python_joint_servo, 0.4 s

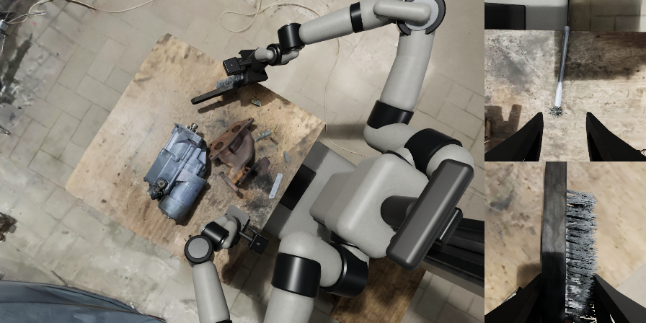R joints 53 136 63 -121 92 25 -18, 454 -154 84, 30 47 -83, 83 -56 -1, 39. L joints -22 105 -36 -145 -29 -50 -64, 195 235 119, -26 0 -97, -6 100 2, 35. Camera 258 120 1021, 4 -6 -100, -83 -56 0
right.servo_j([0.932, 2.371, 1.106, -2.104, 1.608, 0.440, -0.306])
right.gripper.move(0.039)
left.servo_j([-0.384, 1.824, -0.622, -2.536, -0.498, -0.877, -1.125])
left.gripper.move(0.035)

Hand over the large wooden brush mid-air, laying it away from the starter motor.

right.servo_j([1.035, 2.639, 1.026, -1.912, 1.766, 0.254, -0.190])
right.gripper.move(0.000)
left.servo_j([-0.225, 1.721, -0.634, -2.525, -0.772, -0.892, -1.062])
left.gripper.move(0.036)
